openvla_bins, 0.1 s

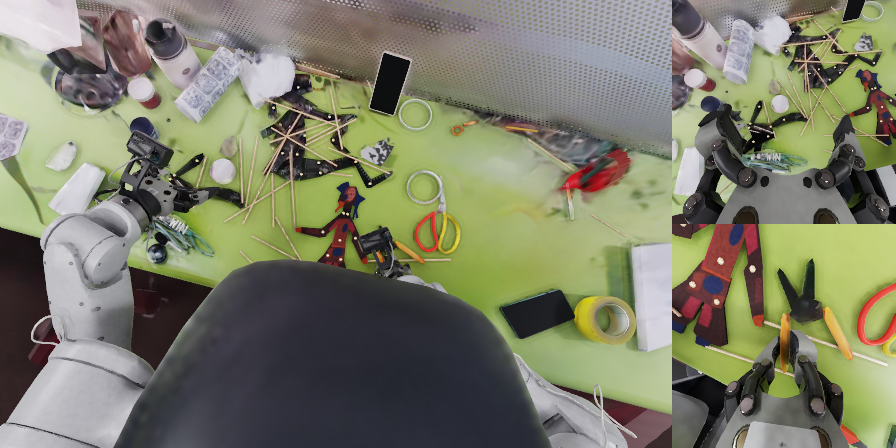R 114 102 940, -15 -22 96, 93 -36 7, 13. L -291 -103 784, 37 -57 73, 88 48 -7, 121. Camera 960, 0 -19 -98

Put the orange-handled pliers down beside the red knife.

128 127 127 127 128 128 0 128 128 128 128 128 128 255
